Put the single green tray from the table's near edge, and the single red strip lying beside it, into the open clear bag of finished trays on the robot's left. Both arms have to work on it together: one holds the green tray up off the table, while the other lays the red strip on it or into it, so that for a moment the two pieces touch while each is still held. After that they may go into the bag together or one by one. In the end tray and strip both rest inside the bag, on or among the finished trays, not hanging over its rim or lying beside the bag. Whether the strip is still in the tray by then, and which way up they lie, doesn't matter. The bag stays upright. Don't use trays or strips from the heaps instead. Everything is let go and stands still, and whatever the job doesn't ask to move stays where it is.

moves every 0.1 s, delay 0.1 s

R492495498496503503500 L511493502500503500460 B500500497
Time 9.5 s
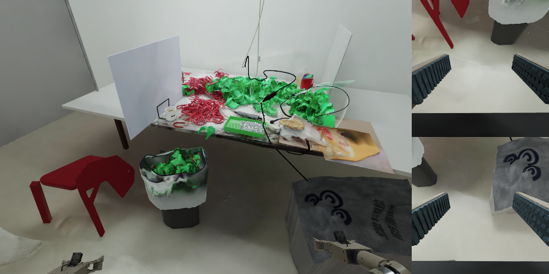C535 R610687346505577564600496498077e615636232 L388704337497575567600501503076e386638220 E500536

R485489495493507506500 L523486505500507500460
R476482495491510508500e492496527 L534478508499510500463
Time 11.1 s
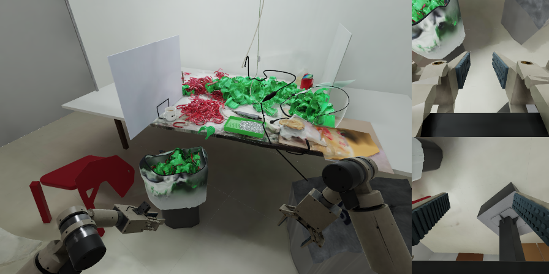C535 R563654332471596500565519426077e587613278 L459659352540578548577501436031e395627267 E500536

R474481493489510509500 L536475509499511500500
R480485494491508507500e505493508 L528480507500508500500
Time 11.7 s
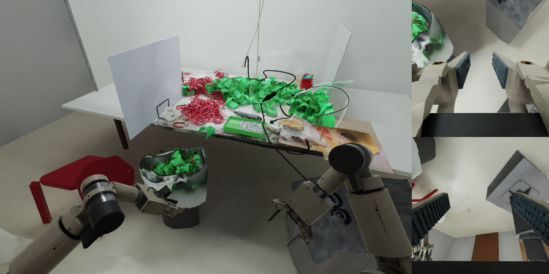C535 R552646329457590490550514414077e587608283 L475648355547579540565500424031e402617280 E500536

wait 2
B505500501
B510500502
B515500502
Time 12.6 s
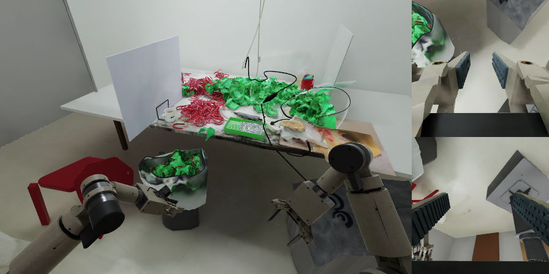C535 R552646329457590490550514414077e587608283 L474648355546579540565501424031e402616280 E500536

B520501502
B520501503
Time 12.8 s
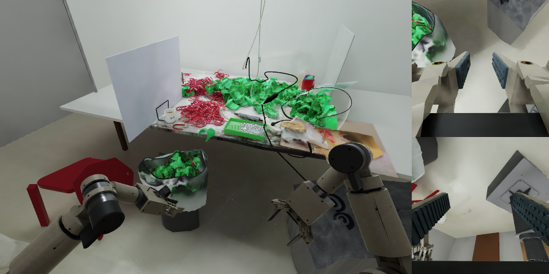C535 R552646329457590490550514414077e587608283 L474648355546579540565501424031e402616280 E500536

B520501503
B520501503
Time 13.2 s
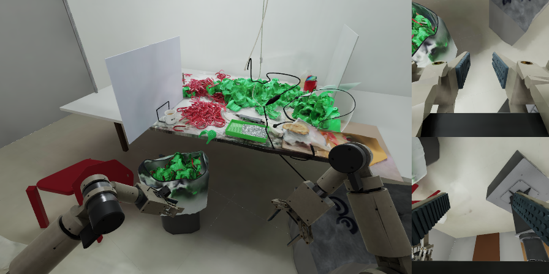C535 R552646329457590490550514414077e587608283 L474648355546579540565501424031e402616280 E500536

B520502502
B520502503
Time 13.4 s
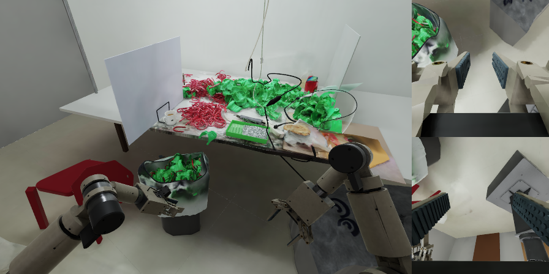C535 R552646329457590490550514414077e587608283 L474648355546579540565501424031e402616280 E500536

B520502503
B520501503
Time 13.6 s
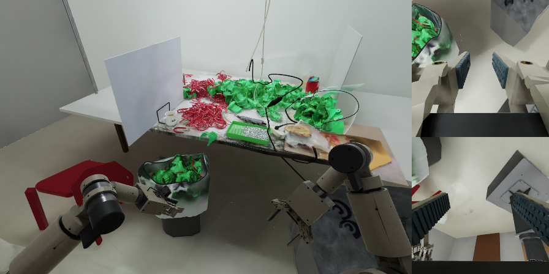C535 R552646329457590490550514414077e587608283 L474648355546579540565501424031e402616280 E500536

B520501502
B520501502
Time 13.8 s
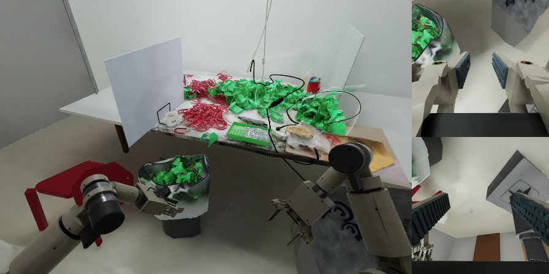C535 R552646329457590490550514414077e587608283 L475648355546579540565501424031e402616280 E500536

B520501502
B520502502
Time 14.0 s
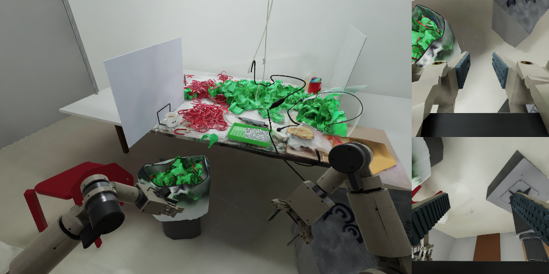C535 R552646329457590490550514414077e587608283 L474648355546579540565501424031e402616280 E500536

B520502503
B520502503
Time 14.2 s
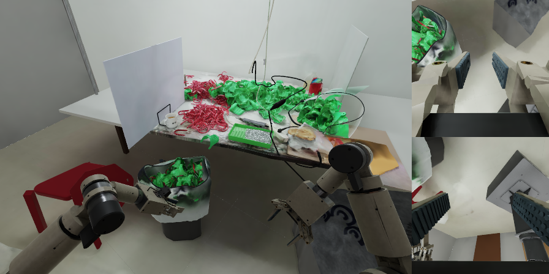C535 R552646329457590490550514414077e587608283 L475648355546579540565501424031e402616280 E500536

B520502503
B520501502
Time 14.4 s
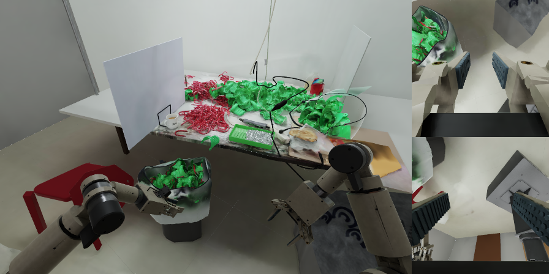C535 R552646329457590490550514414077e587608283 L475648355546579540565501424031e402616280 E500536

B520501502
B520501502
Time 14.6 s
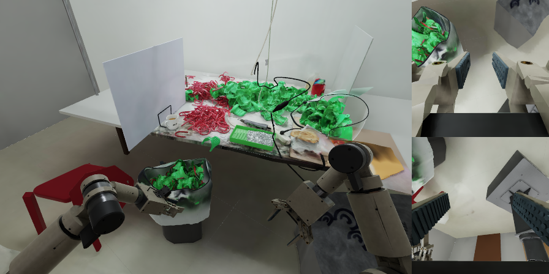C535 R552646329457590490550514414077e587608283 L475648355546579540565501424031e402616280 E500536

B520501503
B520502503
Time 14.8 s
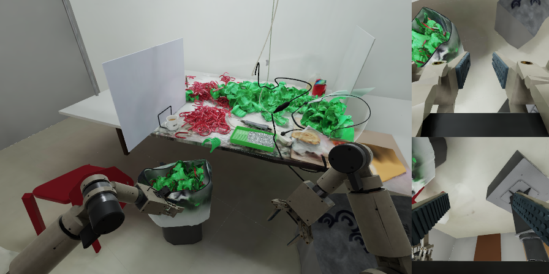C535 R552646329457590490550514414077e587608283 L475648355546579540565501424031e402616280 E500536

B520502503
B520502502
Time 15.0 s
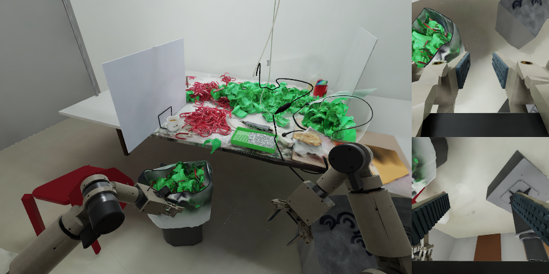C535 R552646329457590490550514414077e587608283 L475648355546579540565501424031e402616280 E500536

B520502502
B520501502
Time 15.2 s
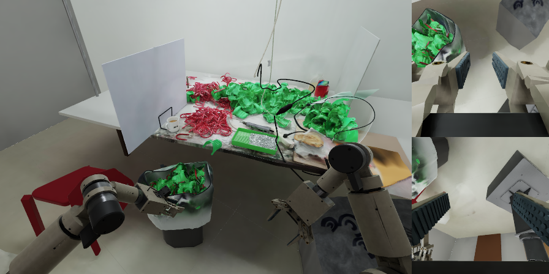C535 R552646329457590490550514414077e587608283 L475648355546579540565501424031e402616280 E500536

B520501503
B520501503
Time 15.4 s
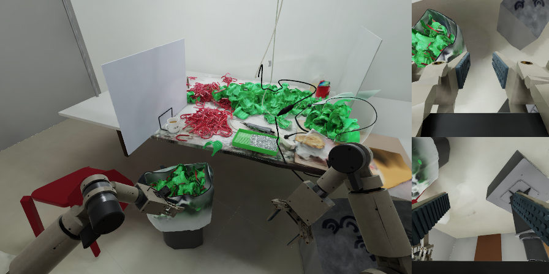C535 R552646329457590490550514414077e587608283 L475648355546579540565501424031e402616280 E500536

B520501503
B520502502
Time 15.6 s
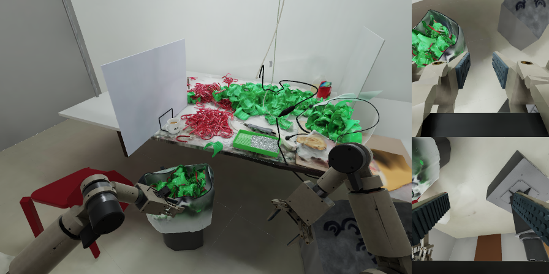C535 R552646329457590490550514414077e587608283 L475648355546579540565501424031e402616280 E500536

B520502502
B520502502
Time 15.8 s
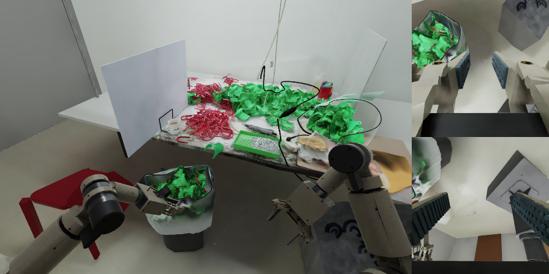C535 R552646329457590490550514414077e587608283 L475648355546579540565501424031e402616280 E500536

B520501503
B520501503
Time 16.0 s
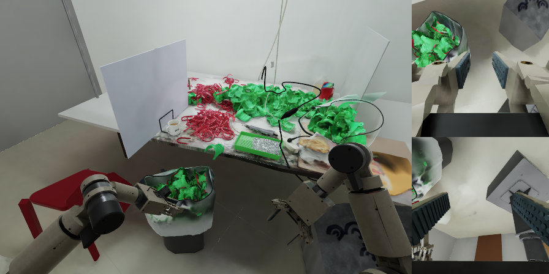C535 R552646329457590490550514414077e587608283 L475648355546579540565501424031e402616280 E500536

B520501503
B520502502
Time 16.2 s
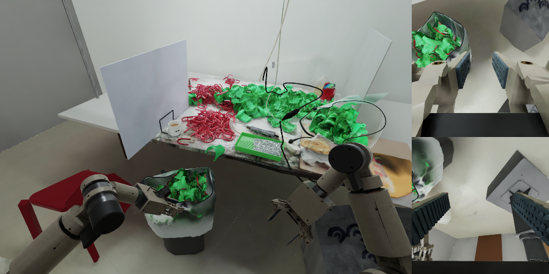C535 R552646329457590490550514414077e587608283 L475648355546579540565501424031e402616280 E500536

B520502502
B520502503
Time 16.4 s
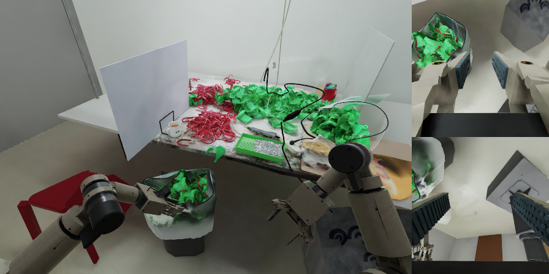C535 R552646329457590490550514414077e587608283 L475648355546579540565501424031e402616280 E500536

B520501503
B520501503
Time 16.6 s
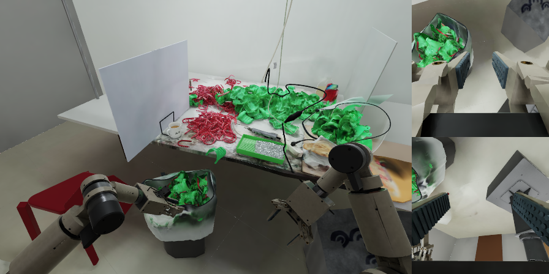C535 R552646329457590490550514414077e587608283 L475648355546579540565501424031e402616280 E500536

B520501502
B520501502
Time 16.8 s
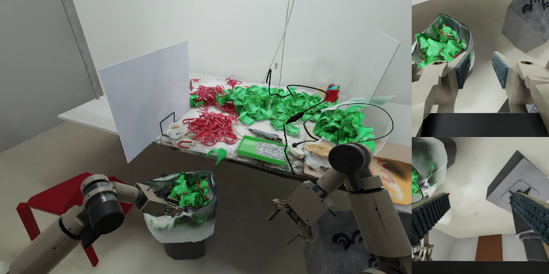C535 R552646329457590490550514414077e587608283 L475648355546579540565501424031e402616280 E500536

B520502502
B520502502
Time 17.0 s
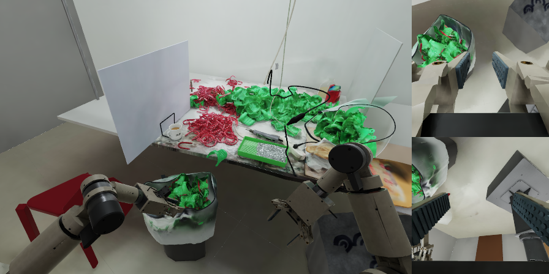C535 R552646329457590490550514414077e587608283 L475648355546579540565501424031e402616280 E500536

B520502503
B520501503
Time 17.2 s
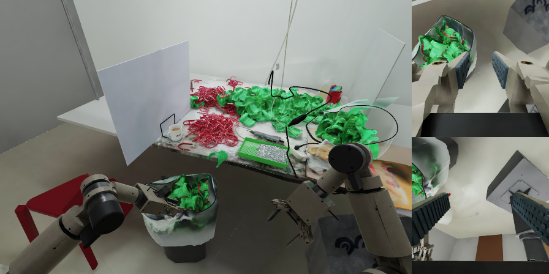C535 R552646329457590490550514414077e587608283 L475648355546579540565501424031e402616280 E500536

B520501503
B520501502
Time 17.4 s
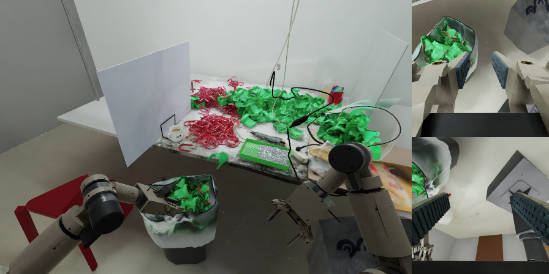C535 R552646329457590490550514414077e587608283 L475648355546579540565501424031e402616280 E500536

B520501502
B520502503
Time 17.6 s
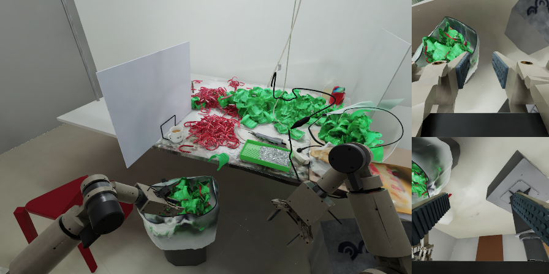C535 R552646329457590490550514414077e587608283 L475648355546579540565501424031e402616280 E500536

B520502503
B520502503
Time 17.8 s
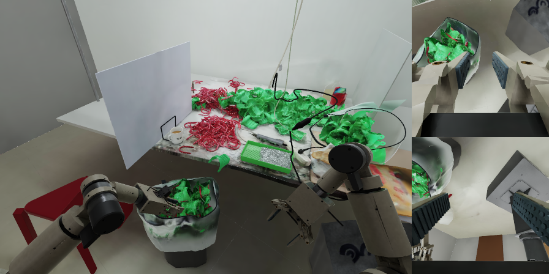C535 R552646329457590490550514414077e587608283 L475648355546579540565501424031e402616280 E500536

B520502502
B520501502
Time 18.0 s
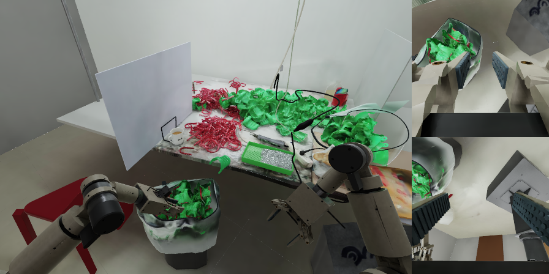C535 R552646329457590490550514414077e587608283 L475648355546579540565501424031e402616280 E500536

B520501502
B521501503
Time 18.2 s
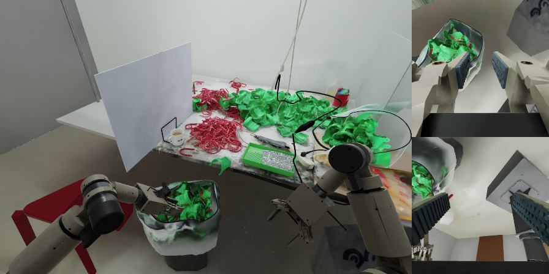C535 R552646329457590490550514414077e587608283 L475648355546579540565501424031e402616280 E500536

B521501503
B521502503
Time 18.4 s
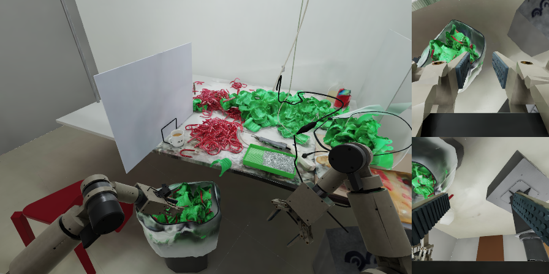C535 R552646329457590490550514414077e587608283 L475648355546579540565501424031e402616280 E500536

B520502502
B520502502
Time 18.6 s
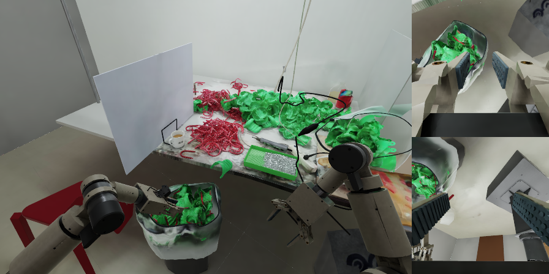C535 R552646329457590490550514414077e587608283 L475648355546579540565501424031e402616280 E500536

B520501502
B520501503
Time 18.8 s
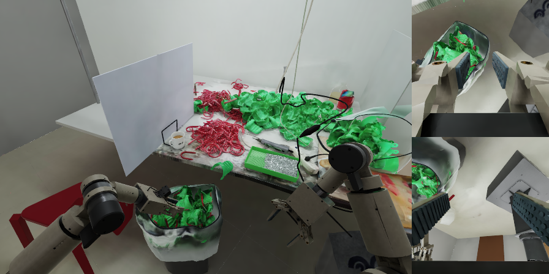C535 R552646329457590490550514414077e587608283 L475648355546579540565501424031e402616280 E500536

B520501503
B520501502
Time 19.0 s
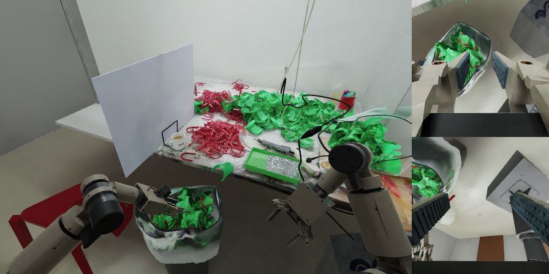C535 R552646329457590490550514414077e587608283 L475648355546579540565501424031e402616280 E500536

B520502502
B520502503
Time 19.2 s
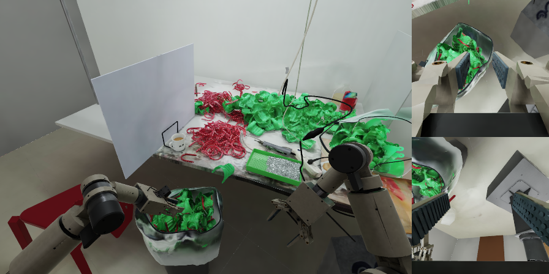C535 R552646329457590490550514414077e587608283 L475648355546579540565501424031e402616280 E500536

B520502503
B520501503
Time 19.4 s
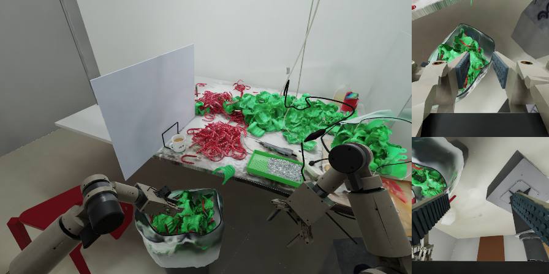C535 R552646329457590490550514414077e587608283 L475648355546579540565501424031e402616280 E500536

B520501502
B520501502
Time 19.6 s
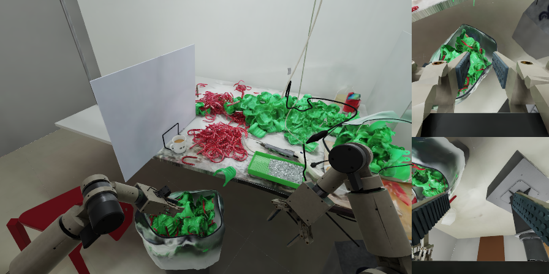C535 R552646329457590490550514414077e587608283 L475648355546579540565501424031e402616280 E500536

B520501502
B520501503
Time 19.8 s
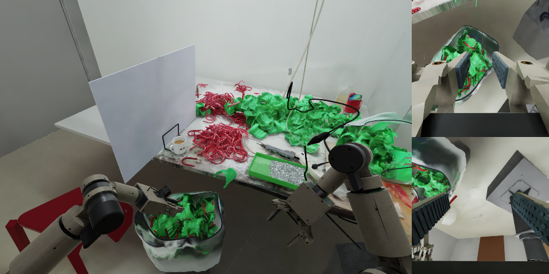C535 R552646329457590490550514414077e587608283 L475648355546579540565501424031e402616280 E500536

B520502503
B520502503
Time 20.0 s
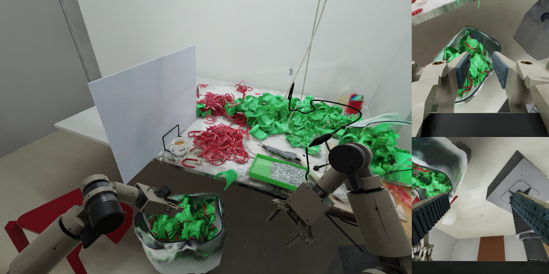C535 R552646329457590490550514414077e587608283 L475648355546579540565501424031e402616280 E500536

B520502502
B520501502
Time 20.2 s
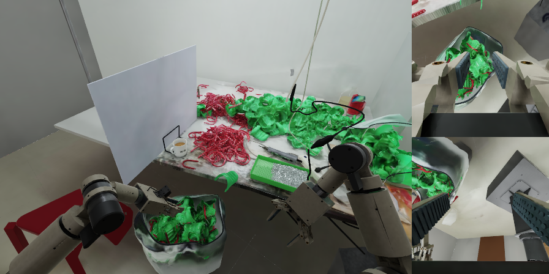C535 R552646329457590490550514414077e587608283 L475648355546579540565501424031e402616280 E500536

B520501502
B520501503
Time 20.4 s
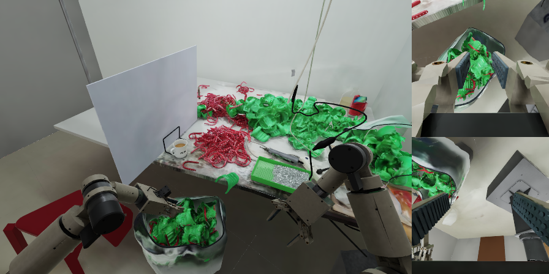C535 R552646329457590490550514414077e587608283 L475648355546579540565501424031e402616280 E500536

B520501503
B520502503
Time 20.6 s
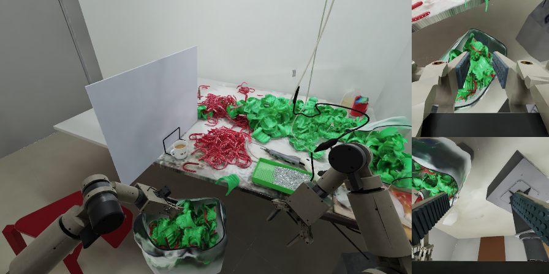C535 R552646329457590490550514414077e587608283 L475648355546579540565501424031e402616280 E500536

B520502502
B520502502
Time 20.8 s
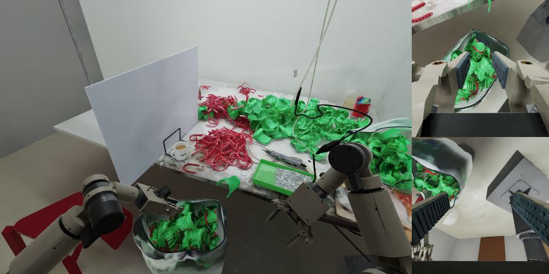C535 R552646329457590490550514414077e587608283 L475648355546579540565501424031e402616280 E500536

B520501502
B520501503
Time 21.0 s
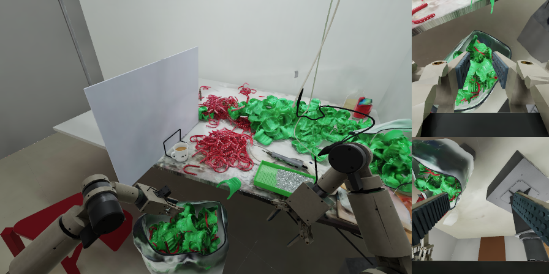C535 R552646329457590490550514414077e587608283 L475648355546579540565501424031e402616280 E500536

B520501503
B520501503
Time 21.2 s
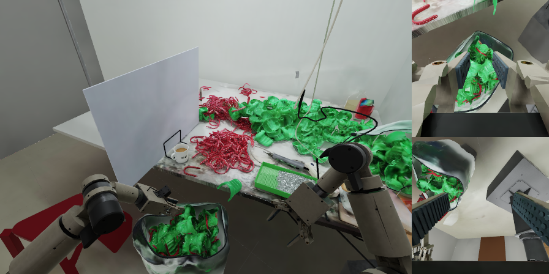C535 R552646329457590490550514414077e587608283 L475648355546579540565501424031e402616280 E500536

B520501502
B520502502
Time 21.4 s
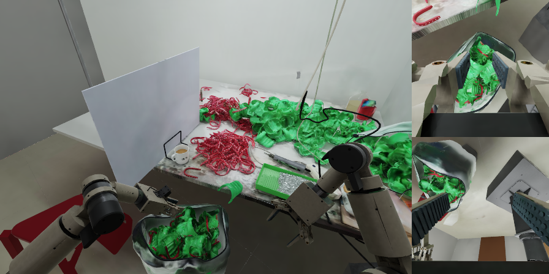C535 R552646329457590490550514414077e587608283 L475648355546579540565501424031e402616280 E500536

B520502502
B520502503
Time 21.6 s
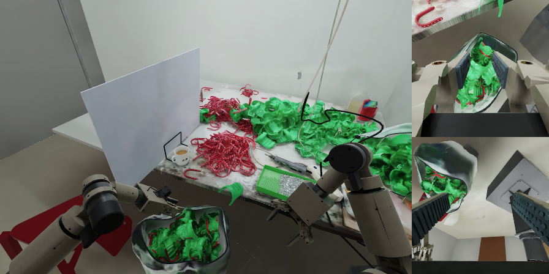C535 R552646329457590490550514414077e587608283 L475648355546579540565501424031e402616280 E500536

B521501503
B521501503
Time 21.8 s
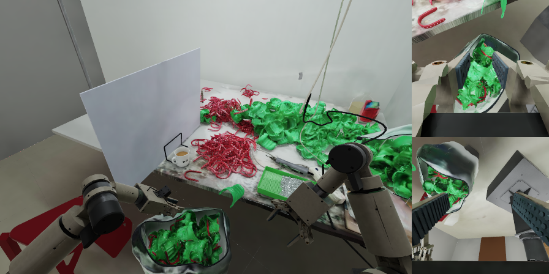C535 R552646329457590490550514414077e587608283 L475648355546579540565501424031e402616280 E500536

B521501502
B520501502
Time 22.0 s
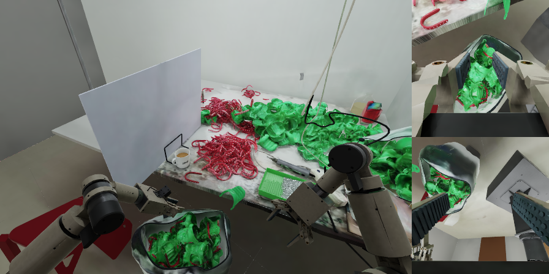C535 R552646329457590490550514414077e587608283 L475648355546579540565501424031e402616280 E500536

B520501503
B520502503
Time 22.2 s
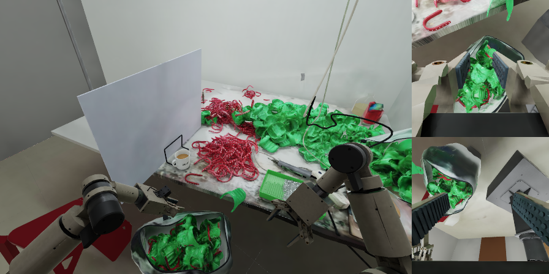C535 R552646329457590490550514414077e587608283 L475648355546579540565501424031e402616280 E500536

B520502503
B520502502
